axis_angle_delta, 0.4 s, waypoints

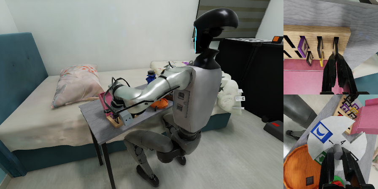R 225 38 207, -3 79 -62, 73 44 53, 15. L 225 311 134, 35 2 -94, -10 99 -2, 4. Camera -272 501 563, 70 -51 -49, -59 -81 0

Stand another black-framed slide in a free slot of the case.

right gripper: 0.0
left position: -0.2 0.0 -0.6; rotation: -0.44 0.79 -0.42 0.5; gripper: 0.0
